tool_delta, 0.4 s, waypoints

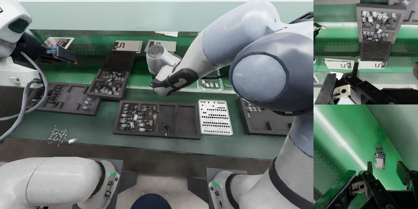R -8 669 518, 2 96 27, -66 22 -72, 44. L -330 303 334, 5 86 51, -100 2 8, 88. Camera 704, -3 88 47, 100 3 0

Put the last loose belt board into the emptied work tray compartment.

R491495528491508501499 L500500500500500500501
